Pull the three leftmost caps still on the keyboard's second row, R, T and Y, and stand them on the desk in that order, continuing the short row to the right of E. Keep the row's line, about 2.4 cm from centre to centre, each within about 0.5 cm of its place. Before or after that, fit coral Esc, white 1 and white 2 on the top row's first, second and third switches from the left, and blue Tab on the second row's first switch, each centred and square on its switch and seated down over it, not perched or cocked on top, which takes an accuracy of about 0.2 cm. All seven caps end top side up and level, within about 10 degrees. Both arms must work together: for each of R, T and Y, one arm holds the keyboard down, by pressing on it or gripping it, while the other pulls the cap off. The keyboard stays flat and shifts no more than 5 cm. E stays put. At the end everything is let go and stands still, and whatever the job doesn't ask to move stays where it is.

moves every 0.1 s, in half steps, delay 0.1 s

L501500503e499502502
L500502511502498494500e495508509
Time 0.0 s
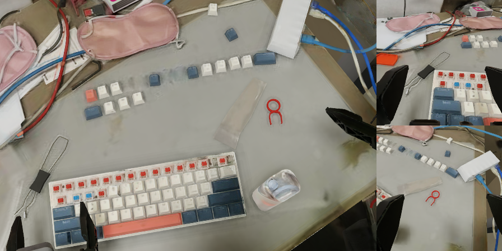C574 R552638305443559558574505567082e579632246 L454660267480527594598499521082e478645182

L502506524505494487500e487516519
L505512538503492480500e480524531
L510516548503492474500e476528542
L517522557498494470500e472530554
L523528564495496468500e466530562
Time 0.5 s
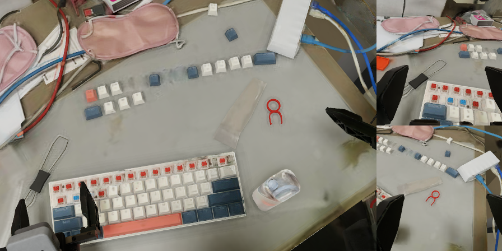C574 R552638305443559558574505567082e579632246 L454661276478525594595486527082e474649190

L532530569490498469500e463526572
L541532568482500472500e463522578
L546530566477502477500e463516584
L551528564472506483500e463508589
L550524557469508491500e462498591
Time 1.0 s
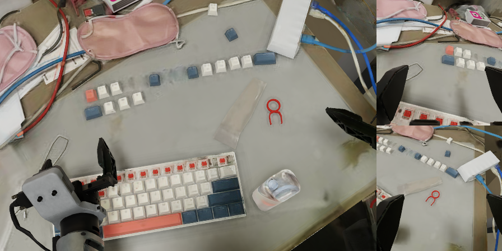C574 R552638305443559558574505567082e579632246 L461664293482538591591472530082e466653207

L546520549468510499500e465490589
L539514540468510505500e468482586
L529506532468510512500e474476582
L518498526470508517500e476472576
L509492521473506520500e481468568
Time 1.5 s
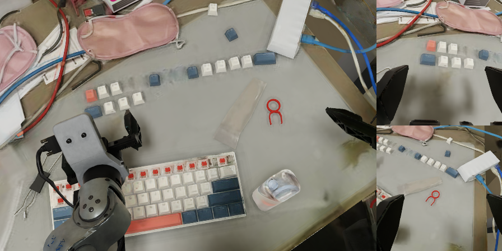C574 R552638305443559558574505567082e579632246 L469665302485556582594484528082e459651225

L503488516478504520500e483468558
L498486512482502519500e487472546
L495486509488502515500e491476535
L495488507492502510500e494484523
L497488508e497490514
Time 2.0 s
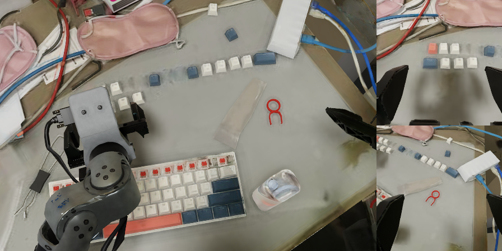C574 R552638305443559558574505567082e579632246 L469664304479563574596500527082e456646235

L497488508
L497488508
L499488508
L497488509
L497488509
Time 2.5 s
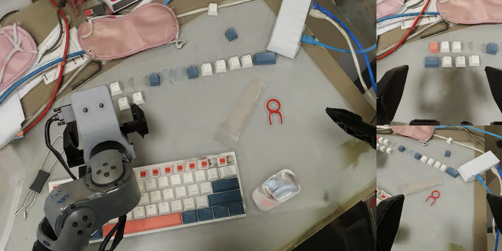C574 R552638305443559558574505567082e579632246 L469663304479564574596501527082e456645236

L497490508
L499492504
L499496502
hold
hold
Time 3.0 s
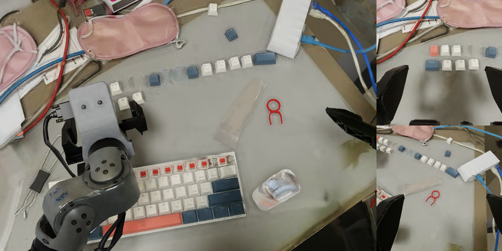C574 R552638305443559558574505567082e579632246 L468662305478563574596501527082e457644238

L502500518496498499460
L505504534491498497460
L504522553482498496460
L504538553479498494475
L497540542480496497487
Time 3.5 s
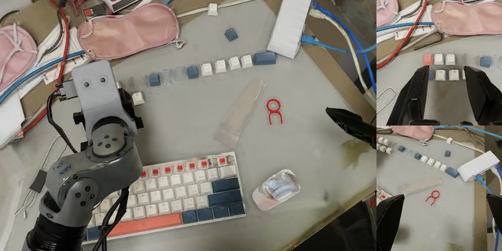C574 R552638305443559558574505567082e579632246 L470664314481570569596499527026e459640244

L496542528484496498500
L495540519487498500500
L496538518489498500500
L497530514491500501500
L495524513493498502500
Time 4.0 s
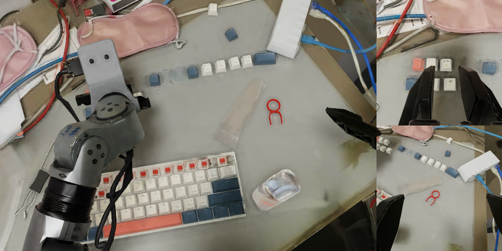C574 R552638305443559558574505567082e579632246 L470671318482576562596499529024e462636250

L499514508
L495512507497500503500
L496512505496500500500
L498514506496500500500
L498516506493500502500
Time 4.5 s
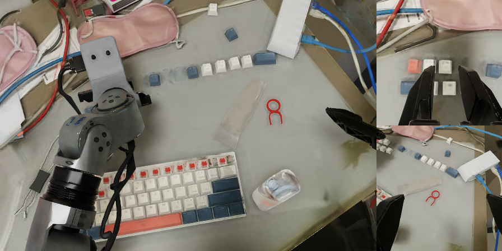C574 R552638305443559558574505567082e579632246 L470675319483579559596499529024e464633252

L498512506
L495506502
L496502500
L497498503
L497498503
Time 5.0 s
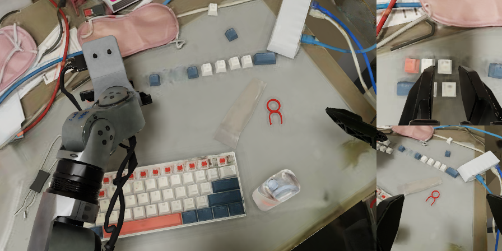C574 R552638305443559558574505567082e579632246 L470676320483581557596499529024e465632253

L497498503
L497498503
L499498502
hold
hold
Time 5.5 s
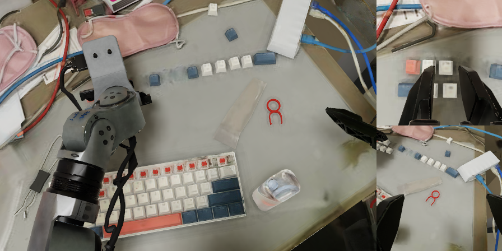C574 R552638305443559558574505567082e579632246 L470676320482580557596501529024e465632253

L499506502500500500493
L500514504500502500493
L500516504
L499516502
L498510499
L500504500
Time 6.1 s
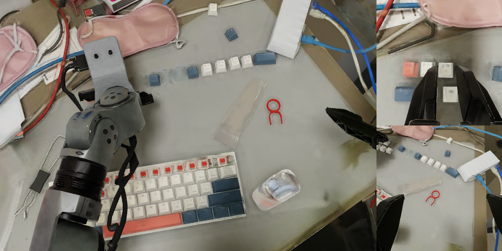C574 R552638305443559558574505567082e579632246 L470679321482580557596501528018e466631254

hold
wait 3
L501502498
L503504499
L503506499
L501508498
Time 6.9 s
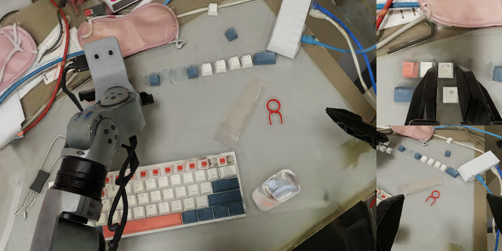C574 R552638305443559558574505567082e579632246 L470679321483580558596501528018e466631254

L499512497
L499514497
L499512497
L499508497
L499504497
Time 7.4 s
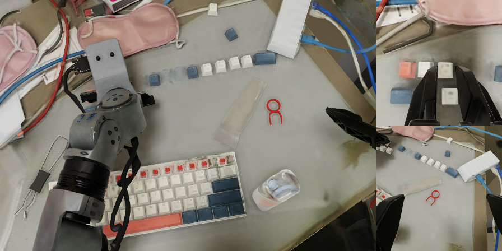C574 R552638305444559558574505567082e579632246 L470680321482580557596501528018e467631254

hold
hold
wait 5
L500500500500500500488
L500500500500500500488
L500500500500500500494
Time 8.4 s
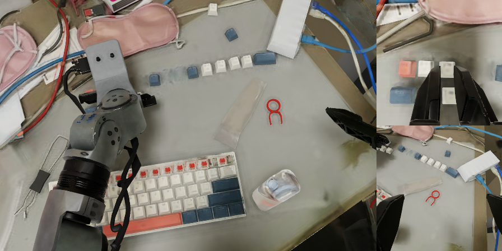C574 R552638305444559558574505567082e579632246 L470680321483580557596501528013e467632254

L500500500500500500494
L500500500500500500494
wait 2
L500496500
L500492500
L500484500
L500478500
L502470501
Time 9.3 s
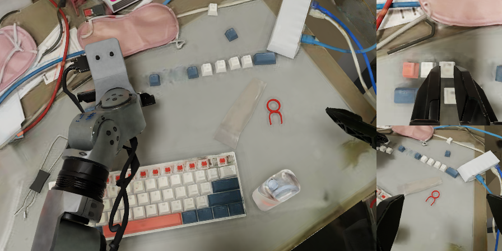C574 R552638305444559558574505567082e579632246 L469678321481580557596502528013e466632253

L504464500
L501458492501502496490
L499456485501504496490
L493458461501506496490
L491458443500508496490
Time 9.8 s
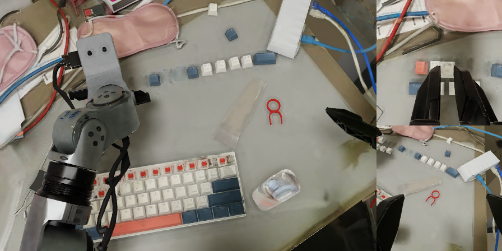C574 R552638305444559558574505567082e579632246 L468672317481580557596503527013e461634250

L483462419501510496490
L481462406504512495490
L476470397504510495490
L476476397506510496490
L479486413506510496490
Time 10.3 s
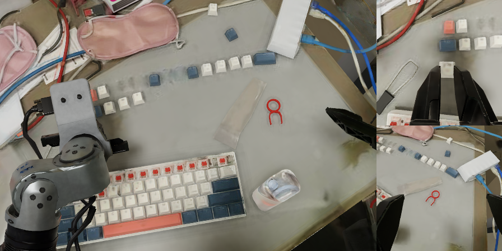C574 R552638305444559558574505567082e579632246 L461668295485581557598502522013e452642236

L483494425506510496490
L489500449503508497490
L492506463503506497490
L497502484
L494502493
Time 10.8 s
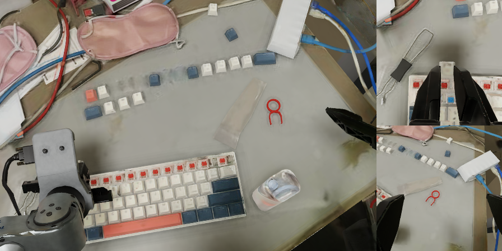C574 R552638305444559558574505567082e579632246 L459668283491580559599500515012e448645224

L494500500
L494502498
L494502498
L494502498
L496502499
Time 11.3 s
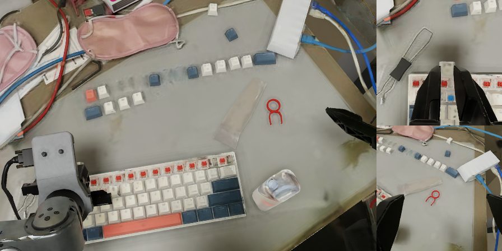C574 R552638305444559558574505567082e579632246 L459668284491580560599500515012e448645223

L497502497
hold
hold
hold
hold
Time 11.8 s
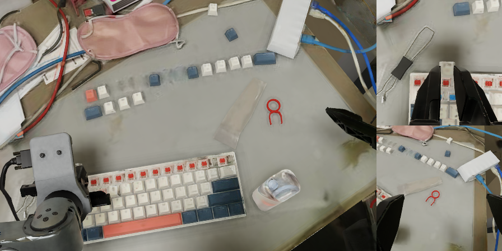C574 R552638305444559558574505567082e579632246 L459668283490580559599500516012e448646222

L502502494
L502504490
L502508482
L502512477
L502512484500498500490
L500508494
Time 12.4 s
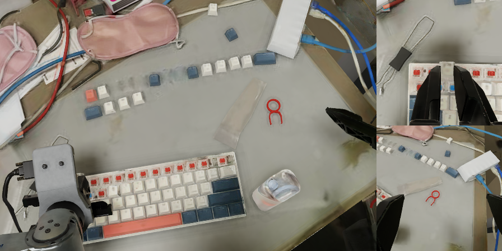C574 R552638305444559558574505567082e579632246 L459671279490581558599500516012e449646219

L502508501
L503512499
L504510501
L504510501
L504506501
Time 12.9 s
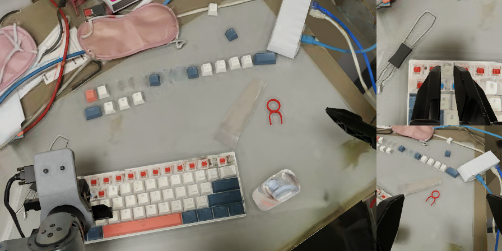C574 R552638305444559558574505567082e579632246 L459672279490580559599500517012e449647218

L504506500
L505504498
L505504498
L505504498
L504502500
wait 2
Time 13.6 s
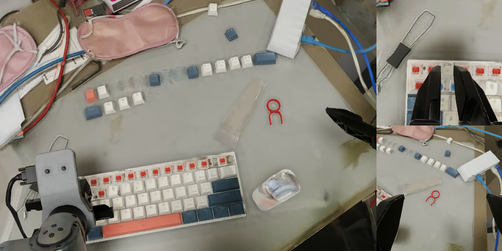C574 R552638305444559558574505567082e579632246 L459673279490580559599500517012e450647217

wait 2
L500504500
L501506498
L498510499
L498510499
L500506500
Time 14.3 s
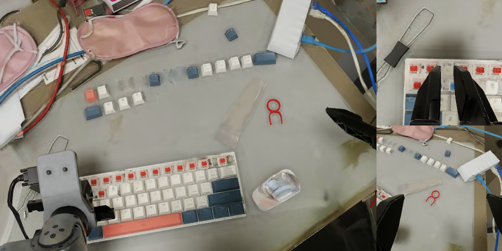C574 R552638305444559558574505567082e579632246 L459674279490580559599500517012e450648217

hold
hold
hold
L498502499500500500514
L498500499500500500511
L498500499500500500508
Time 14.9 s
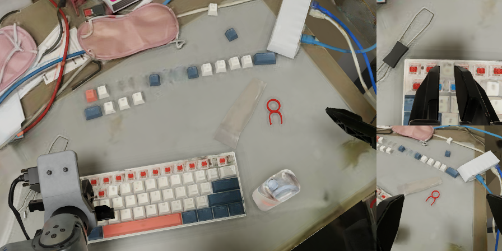C574 R552638305444559558574505567082e579632246 L459675279490580559599500517022e450648217

L499496502
L499492502
L502488501
L504482501
L504478501
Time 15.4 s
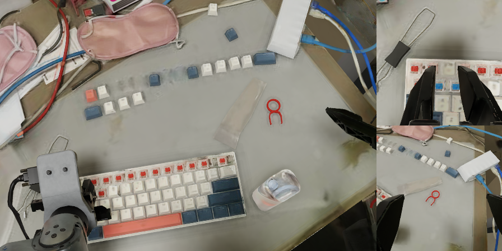C574 R552638305444559558574505567082e579632246 L459674279489580559598501517022e450648217

L502474505508500501500
L500472504516500502500
L499466515515498501500
L499460527509496499500
L503462550501494496500
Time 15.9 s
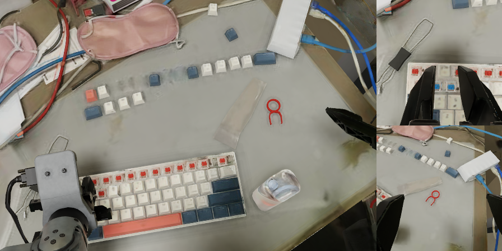C574 R552638305444559558574505567082e579632246 L459667282487575564598501518022e450647219

L511472564496494492500
L512488549494496493500
L509502550493496495500
L510506561495496496500
L510502578497496497500
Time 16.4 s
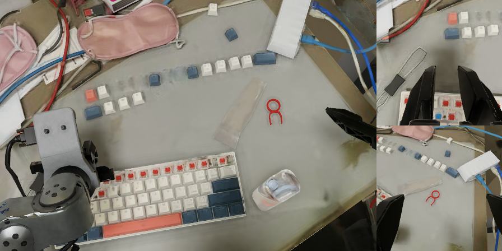C574 R552638305444559558574505567082e579632246 L462663295489577563598497520022e451643232

L502506552
L502516552497494497500
L505522562499494497500
L505520572499494497500
L500516551
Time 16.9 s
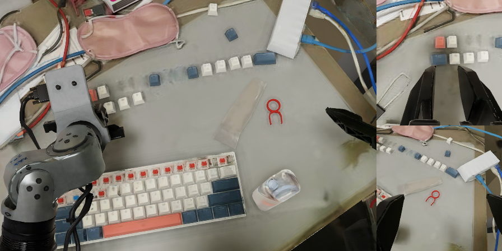C574 R552638305444559558574505567082e579632246 L464666308490579561597495523022e455639242

L499520538
L501520532500496500500
L501518532
L500514528
L500510523503498499500
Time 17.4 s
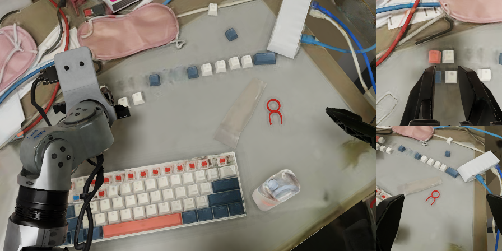C574 R552638305444559558574505567082e579632246 L464672314488580559596495526022e457636247

L500500517
L501500515
L501500515
L502502518502498501500
L502502518
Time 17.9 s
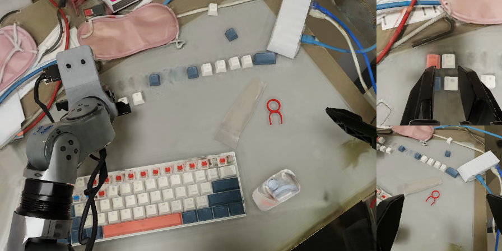C574 R552638305444559558574505567082e579632246 L464675316489581558596494527022e459635249

L501500515
L498496510
L503490510
L503486510
L503488510
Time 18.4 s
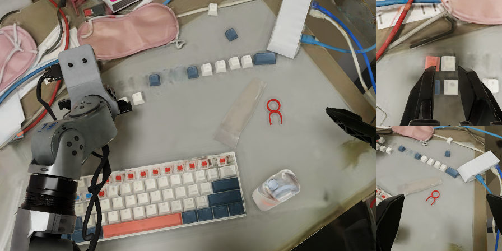C574 R552638305444559558574505567082e579632246 L464677317488581558596494528022e460634250

L501488509
L501490509
L502494505
L501496503
hold
hold
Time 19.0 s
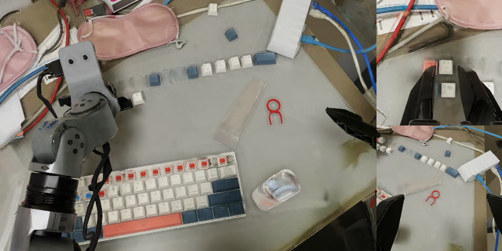C574 R552638305444559558574505567082e579632246 L464676318488580559596494527022e460634250

hold
L502508505501500498495
L504516508501500498495
L502520507
L499518502
L497510501
L497504501
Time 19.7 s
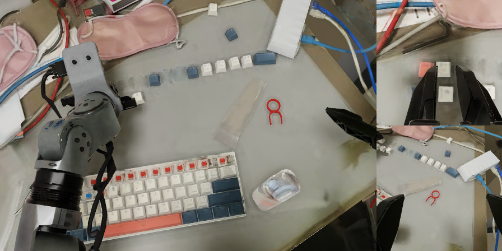C574 R552638305444559558574505567082e579632246 L465678319489580559596493527018e461634251

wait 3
L501502498
hold
L501506498
L501508498
L501512498
L499514497
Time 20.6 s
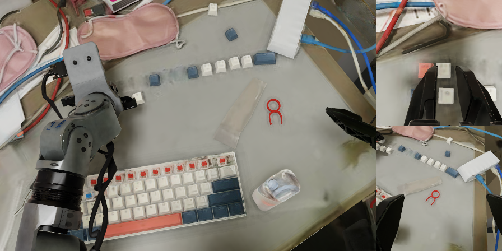C574 R552638305444559558574505567082e579632246 L465679319489580560596493527018e461634251

L499512497
L499508497
L499506497
L499504497
hold
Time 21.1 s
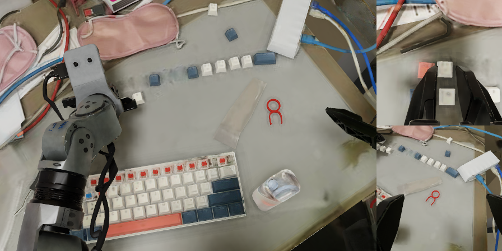C574 R552638305444559558574505567082e579632246 L465680319489580559596493527018e462634251

hold
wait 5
L500500500500502500488
L500500500500502500487
L500500500500502500494
L498500499499500502494
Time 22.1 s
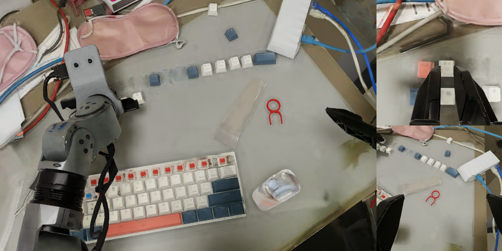C574 R552638305444559558574505567082e579632246 L465680319489580559596493527012e461634251

L498500499499500502494
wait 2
L502496501
L502492501
L502484501
L501474503
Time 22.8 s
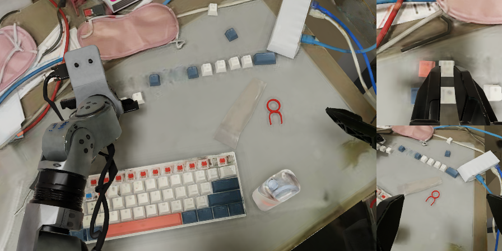C574 R552638305444559558574505567082e579632246 L465680319488580559596495526012e461634251

L500464504
L503458503
L500458494
L496460482501502496490
L491462460502504494490
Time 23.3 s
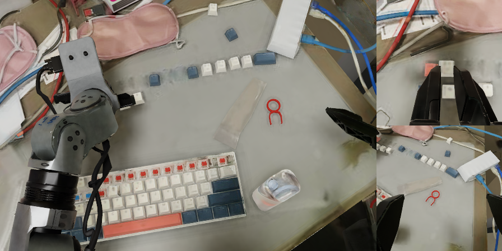C574 R552638305444559558574505567082e579632246 L463672318487580559596496527012e458634248

L489464443500506494490
L480466420502508494490
L477468406504508495490
L475474399506510496490
L476476402506510496490
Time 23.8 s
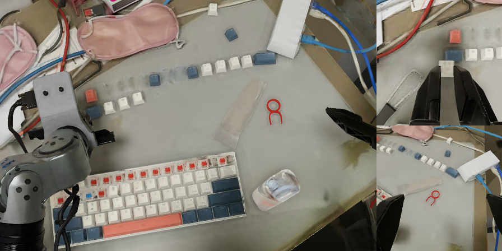C574 R552638305444559558574505567082e579632246 L457669299490581558597496523012e450640236

L476488414504508495490
L484494428504508495490
L488502451504506495490
L492506465503504497490
L494504483
